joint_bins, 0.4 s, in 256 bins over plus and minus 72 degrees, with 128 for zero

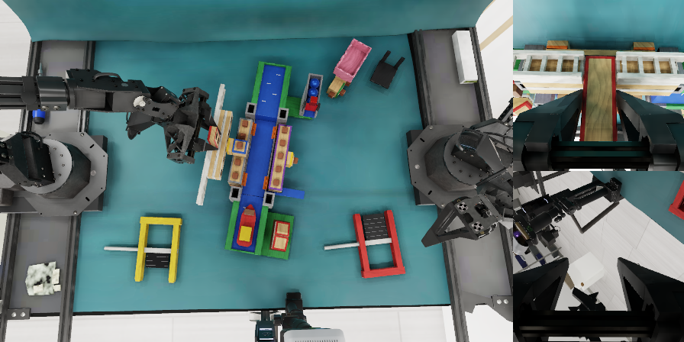R joints 59 -55 55 -32 45 148, -167 -284 261, -43 68 -60, 6 -64 -77, 49. L joints 16 -7 41 -29 31 -132, 53 100 116, -11 -50 -86, 98 -19 -2, 30. Camera -164 7 800, 21 0 -98, -2 -100 0

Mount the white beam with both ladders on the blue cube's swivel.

128 128 128 128 128 128 195 128 128 128 128 128 128 199
